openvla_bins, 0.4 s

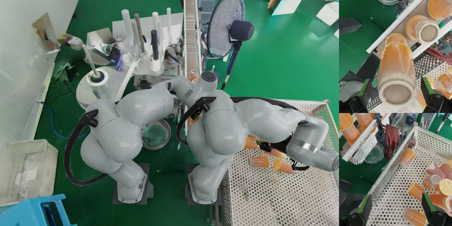R 511 134 988, -31 -15 94, 87 -44 21, 88. L 179 7 1077, 2 47 88, 68 -65 33, 87. Camera 1178, -1 -45 -89

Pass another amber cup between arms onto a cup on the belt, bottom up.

128 128 128 128 128 128 255 127 107 86 128 128 128 254
